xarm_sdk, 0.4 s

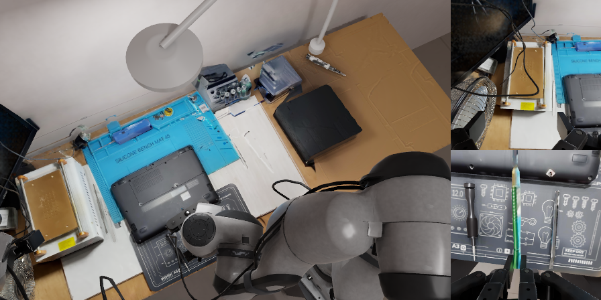R 184 -9 76, 0 0 -100, 12 -99 0, 12. L 344 357 369, 45 -2 -89, -1 -100 2, 88. Camera 63 -7 1201, 30 -15 -94, -45 -89 0
right.set_servo_cartesian([184.0, -8.8, 76.1, 179.8, 0.0, 7.2])
right.set_gripper_position(117)
left.set_servo_cartesian([343.6, 357.2, 369.5, 179.0, -26.5, 0.0])
left.set_gripper_position(850)

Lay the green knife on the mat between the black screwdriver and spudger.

right.set_servo_cartesian([151.7, 1.6, 44.5, 179.9, 0.0, 5.2])
right.set_gripper_position(0)
